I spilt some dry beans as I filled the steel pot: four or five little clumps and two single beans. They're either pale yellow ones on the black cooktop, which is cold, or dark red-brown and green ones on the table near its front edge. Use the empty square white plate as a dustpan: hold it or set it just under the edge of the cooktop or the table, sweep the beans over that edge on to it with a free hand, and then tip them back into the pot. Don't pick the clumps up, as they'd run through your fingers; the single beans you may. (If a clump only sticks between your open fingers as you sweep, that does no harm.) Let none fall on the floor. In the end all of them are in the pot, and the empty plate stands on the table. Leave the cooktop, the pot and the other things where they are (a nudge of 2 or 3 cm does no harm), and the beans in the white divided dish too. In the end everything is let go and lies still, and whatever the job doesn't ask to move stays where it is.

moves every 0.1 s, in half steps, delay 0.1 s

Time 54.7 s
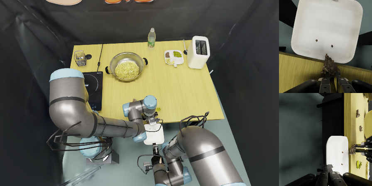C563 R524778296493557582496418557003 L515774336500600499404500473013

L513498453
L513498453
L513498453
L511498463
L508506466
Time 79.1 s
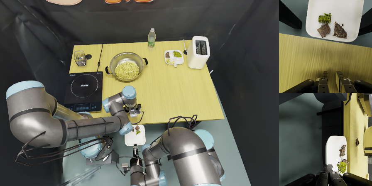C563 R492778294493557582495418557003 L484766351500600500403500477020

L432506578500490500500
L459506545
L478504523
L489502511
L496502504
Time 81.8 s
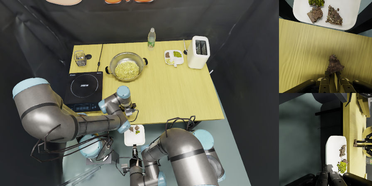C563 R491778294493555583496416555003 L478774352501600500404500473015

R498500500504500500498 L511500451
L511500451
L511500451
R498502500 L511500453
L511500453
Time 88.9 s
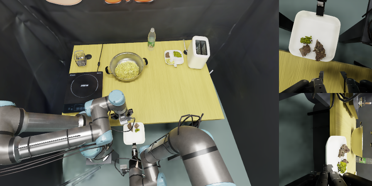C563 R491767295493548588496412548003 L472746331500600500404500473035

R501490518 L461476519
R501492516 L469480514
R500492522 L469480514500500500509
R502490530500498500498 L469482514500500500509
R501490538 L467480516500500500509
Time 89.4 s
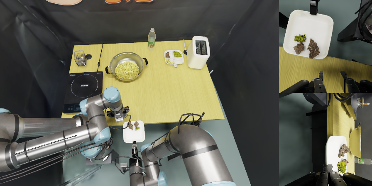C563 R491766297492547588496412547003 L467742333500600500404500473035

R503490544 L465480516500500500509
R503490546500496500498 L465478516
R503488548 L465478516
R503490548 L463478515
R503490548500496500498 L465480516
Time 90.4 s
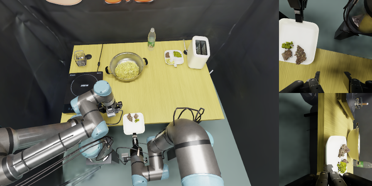C563 R491763311489547588494412547003 L457736338500600500404500473051

R505492550500496500498 L463478515
R505492548 L463478515
R505492548500496500498 L465480516
R503492548 L465480516500500500509
R503492548500496498498 L465480518500500500509
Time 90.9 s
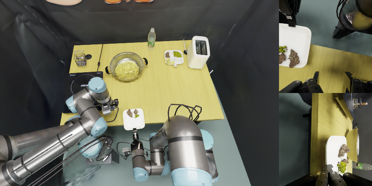C563 R491761318488547587494412547003 L451733341500600500404500473053

R503492548 L465480518500500500509
R503492548500496498498 L465480518500500500509
R503492548 L463478517
R503492548500496500498 L463478517
R503492548 L463478515
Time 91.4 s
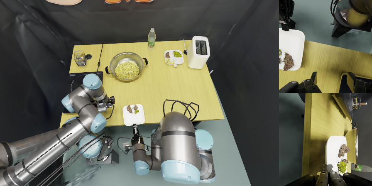C563 R491760326486547587492412547003 L446729343500600500404500473062

R503492546500496500498 L465480516
R503492546 L465480516498500500509
R503492548500496500498 L465480516498500500509
R503492548 L465480516498500500509
R503492548500496498498 L465480518500500500509
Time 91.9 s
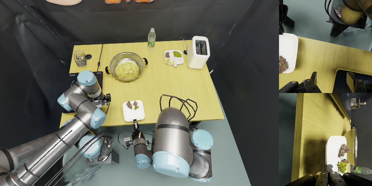C563 R491758333484547587492412546003 L440726346500600500404500473064

R503492548 L465480518
R503492548500496498498 L465480518
R503492548 L463480517
R503492548500496500498 L465480516
R503492548 L463480515500500502509
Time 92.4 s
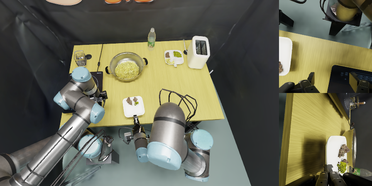C563 R491757340483547587491412546003 L435723348501600500404501473071

R503492548500496500498 L463480515500500502509
R503492548 L463480517498500502509
R503492548500496500498 L463480517498500500509
R503492548 L463480517
R503492548500496498498 L465480518
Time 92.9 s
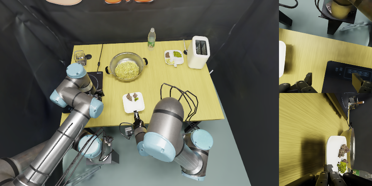C563 R492755347481547586490412546003 L430720350500600500404500473080

R503492548 L465480518
R503492546500496498498 L465480516
R503492546 L465480516500500500508
R503490546500496500498 L465480516500500500508
R503490548 L465480518500500500508
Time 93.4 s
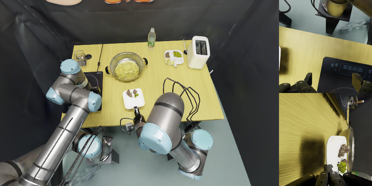C563 R492754354480547586489412546003 L424716353500600500404500473080

R503490548500496500498 L465480518500500500508
R503490548 L463480517
R503488548500496500498 L463480517
R501488550 L463480517
R501488548502496500498 L465480516
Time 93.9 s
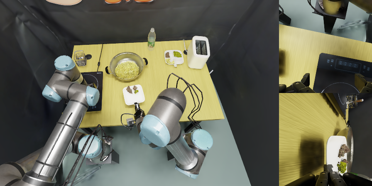C563 R492753362479547585488412546003 L419713355500600500404500473087

R499488548 L473486512
R499488548500496500498 L481490509
R499488548 L490496505
R497488550 L494498504
R497488550498496500498
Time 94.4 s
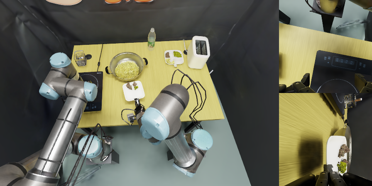C563 R492751369477547585487412545003 L415711357500600500404500473087

R495488548496498500498
R495486548
R493486548494498500498
R493486548494498500498
R491486547494498500498
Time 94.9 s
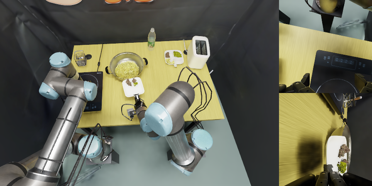C563 R492749376476549584486413547003 L415711357500600500404500473087

R491486547492498497498
R489486547492500497498
R489486547490500497498
R487486547490500497498
R487486547490500497498
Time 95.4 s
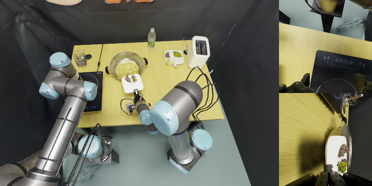C563 R490747383476553582485415550003 L415711357500600499404500473087

R487486545490500497498
R487486545488500497498
R489488537490500497498
R489486537486500497498
R489486537484500495498
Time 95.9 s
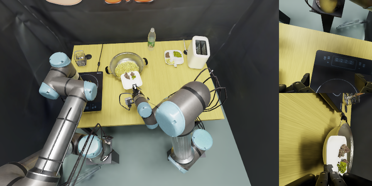C563 R488746389477557579484418555003 L415711357500600499404500473087

R489484539480500495498
R489484541476500492498
R492486534480500495498
R492486536476500494498
R492486536474500492498
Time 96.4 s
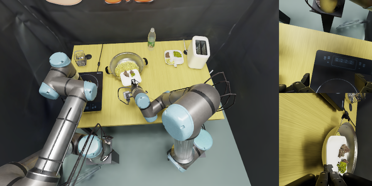C563 R487744395479566572481425563003 L415711357500600500404500473087

R489484537470500492498
R492486532474500492498
R492484534472500492498
R492484534470500492498
R489484537468500492498
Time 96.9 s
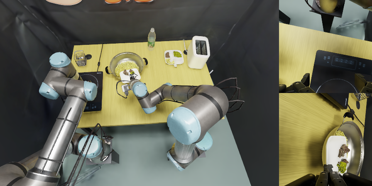C563 R485742400482576562478435573003 L415711357500600500404500473087

R492486532474500494498
R492486534470500492498
R492486536468500492498
R489486537465500490498
R489486539463500489498
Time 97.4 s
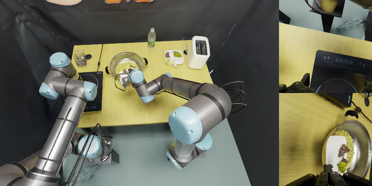C563 R484740405485585550476448582003 L415711357500600500404500473087

R489488541461500489498
R489490541459500489498
R492492532468500492498
R492492532468500492498
R492492534467500490498
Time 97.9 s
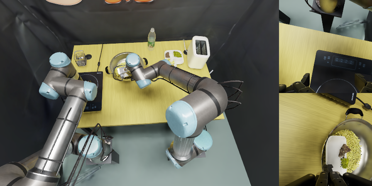C563 R482738411490594532474466590003 L415711357500600500404500473087

R490488535465500490498
R490484535463500489498
R492482536465500490498
R492484530468500492498
R494484528472500492498
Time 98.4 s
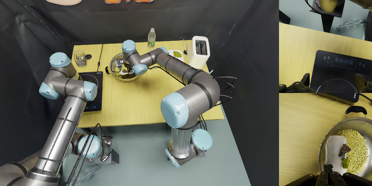C563 R481736416495599515472484595003 L415711357500600500404500473087

R494484526474500492498
R494486524476500492498
R494486522476500494498
R495488520478500494498
R495490518480500495498
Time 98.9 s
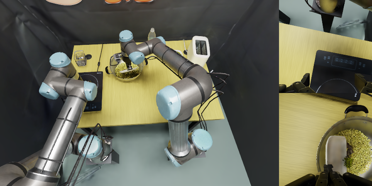C563 R480733420499600502472498596003 L415711357500600500404500473087

R495492516482500495498
R497492516484500495498
R497494514486500497498
R497494514488500497498
R497494512488500497498
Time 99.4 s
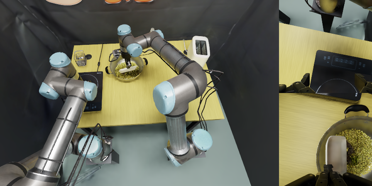C563 R479732423501600493472507596003 L415711357500600500404500473087

R497496510488500497498
R497496510490500497498
R497496508490500497498
R497498508492500497498
R497498508492500497498
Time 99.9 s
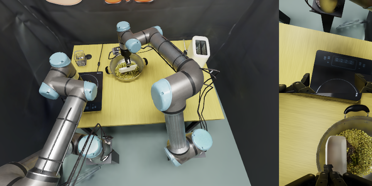C563 R478731424503599488472513595003 L415711357500600500404500473087

R499498508492500497498
R499498508492502497498
R499498508492502497498
R500498506494500498498
R498498506494500498498
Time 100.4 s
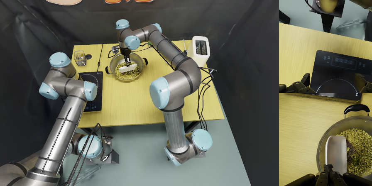C563 R478730425504599484472516595003 L415711357500600500404500473087

R498498506494500500498
R497498508494500500498
R497498508494500500498
R500500506
hold
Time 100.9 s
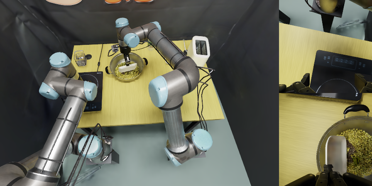C563 R478729426504598481473519594003 L415711357500600500404500473087

hold
hold
hold
hold
hold
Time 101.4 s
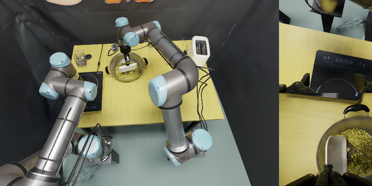C563 R478729426505598480473520594003 L415711357500600500404500473087

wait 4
R503500488506500500498
R506500478512500503498
R508500466518500505498
R509496459524500506498
R508498464520500505498
R509498463522500506498
R511498461522500506498
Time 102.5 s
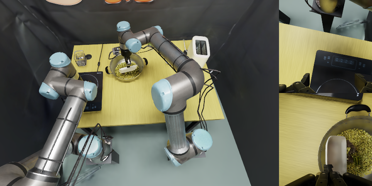C563 R479730422502599488472512595003 L415711357500600500404500473087

R511498459524500506498
R511498455526500508498
R508498464520500505498
R509498463520500505498
R511498463522500506498
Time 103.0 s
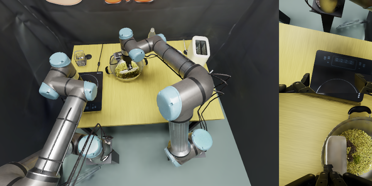C563 R481730417499600500472500596003 L415711357500600500404500473087

R511498459524500506498
R511498455526500508498
R509496463520500505498
R511496463520500505498
R511498461522500506498
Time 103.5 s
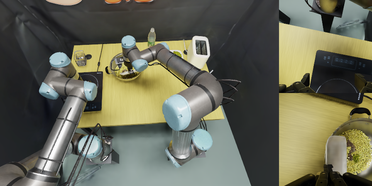C563 R482730411496599511472488595003 L415711357500600500404500473087

R511498459524500508498
R511498455526500508498
R508498464520500505498
R511498463522500506498
R511500463522500506498
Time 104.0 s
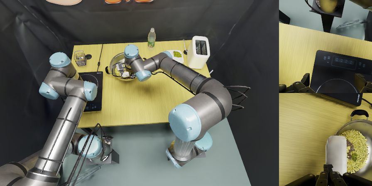C563 R484730406493597522473477593003 L415711357500600500404500473087

R511500459524500508498
R510500465520500505498
R511504463522500506498
R511506461522500506498
R511508459524500508498
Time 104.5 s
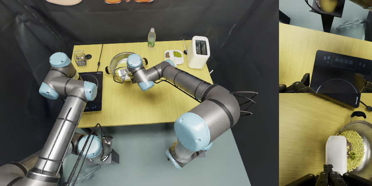C563 R485731400490594533474466590003 L415711357500600500404500473087

R508506464520500505498
R509510463520500505498
R509512463520500505498
R511514461520500505498
R508512466518500505498
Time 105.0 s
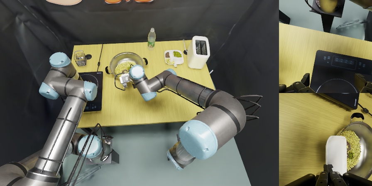C563 R487733395488590542475456586003 L415711357500600500404500473087

R510514467518500505498
R510516465520500505498
R511520463520500505498
R511522461522500508498
R508516468518500505498
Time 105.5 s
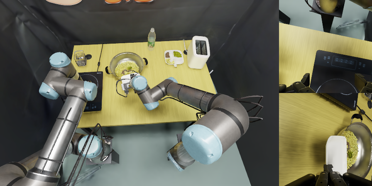C563 R488735390485585551476447581003 L415711357500600500404500473087

R508516466518500505498
R508518466518500505498
R511520463518500505498
R511524461520500505498
R508520468516500505498
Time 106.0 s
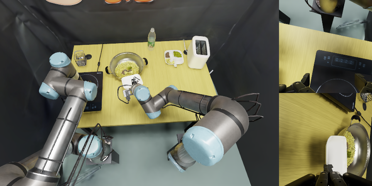C563 R490738385483579559478439576003 L415711357500600500404500473087

R508520468516500505498
R510520467518500505498
R510522465518500505498
R510520469516500505498
R508522468516500505498
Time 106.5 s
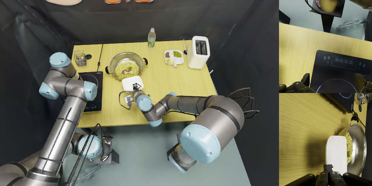C563 R491741380481573566480432570003 L415711357500600500404500473087

R508524468516500503498
R508526468516500503498
R510528467516500503498
R510530467516500505498
R510528469514500505498
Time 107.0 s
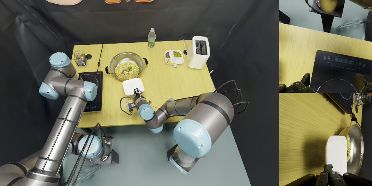C563 R492745376479567572481426564003 L415711357500600500404500473087

R508532470514500505498
R508534472512500503498
R508530476510500503498
R506528478508500503498
R505526482508500503498
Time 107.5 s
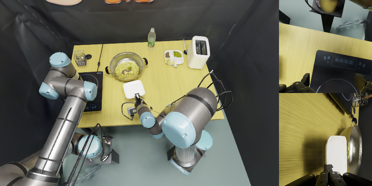C563 R493750372478561576483421559003 L415711357500600500404500473087

R505530482506500502498
R505536482506500502498
R505540482506500502498
R505534484
R505536486
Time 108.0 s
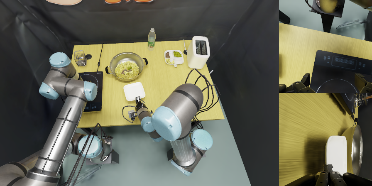C563 R494755369477558578484419556003 L415711357500600500404500473087

R505538488504500500498
R503538490
R503536492
R502536494
R500532496
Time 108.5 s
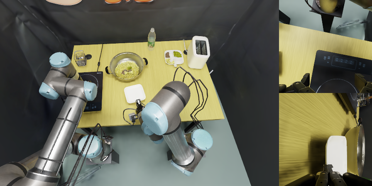C563 R495760368477557579484418555003 L415711357500600500404500473087

R500530498
R500528500
R500526500
R500522500
R500520500
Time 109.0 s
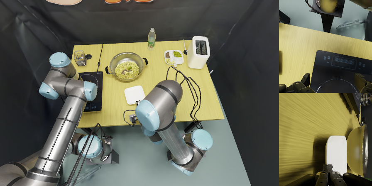C563 R495765368477557579484418555003 L415711357500600500404500473087

R500518500
R498516500
R498516500
R498514500
R500512500
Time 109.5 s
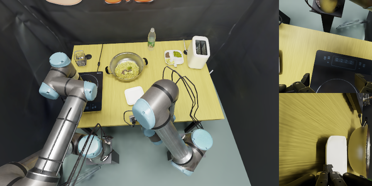C563 R495768368477557579484418555003 L415711357500600500404500473087

R500510500
R500510498
R500508500
R500506500
R500506500
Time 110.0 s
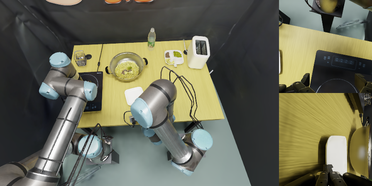C563 R495770368477557579484418555003 L415711357500600500404500473087

R500506500
R500506500
R500508500
R500508500
R500508500
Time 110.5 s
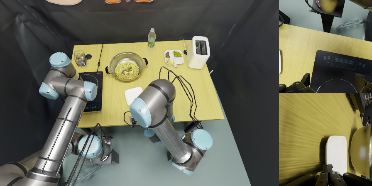C563 R495771368477557579484418555003 L415711357500600500404500473087

R500508500
R500508500
R500506500
hold
hold
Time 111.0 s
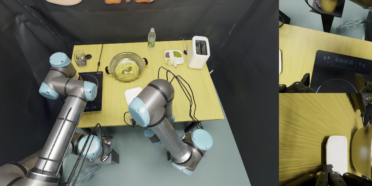C563 R495772368477557579484418555003 L415711357500600500404500473087

hold
hold
R500500500502500500516
R500500500502500500516
R500498500500500500516
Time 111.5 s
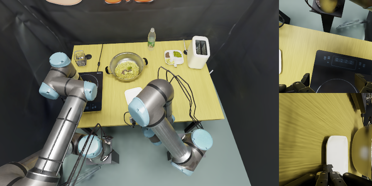C563 R495772368477557579484418554003 L415711357500600500404500473087

R500498498500500500516
R498498498500500500511
hold
hold
hold
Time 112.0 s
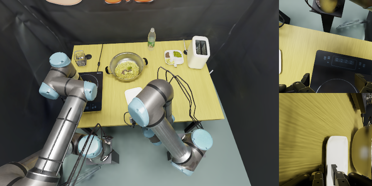C563 R495772367477557579484418554018 L415711357500600500404500473087

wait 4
R505498490
R508494478
R508494474
R510490471
R510490471
R508486474
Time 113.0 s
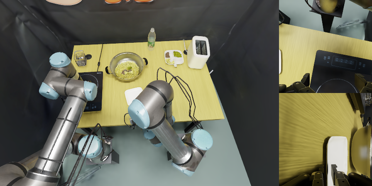C563 R495771365477556579484417554018 L415711357500600500404500473087

R508482476
R510452467500500500514
R515422455500500500514
R518396443500500500526
R520380437500500500526
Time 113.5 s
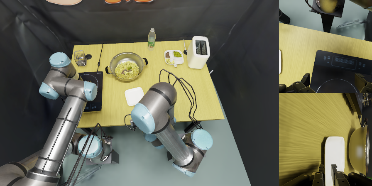C563 R496765360477556579484417554021 L415711357500600500404500473087

R518404449500500500520
R512434465500500500512
R509464479500500500507
R505484488
R504494494
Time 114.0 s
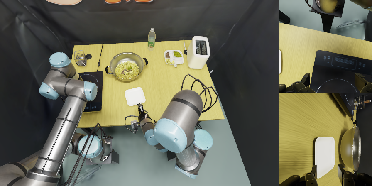C563 R498752354477556579484417554044 L415711357500600500404500473087

R502498496
hold
hold
hold
hold
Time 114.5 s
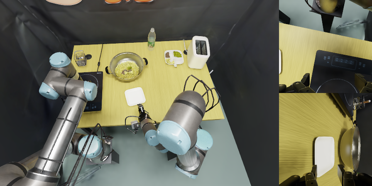C563 R499752353477556579484417554044 L415711357500600500404500473087

hold
hold
hold
hold
hold
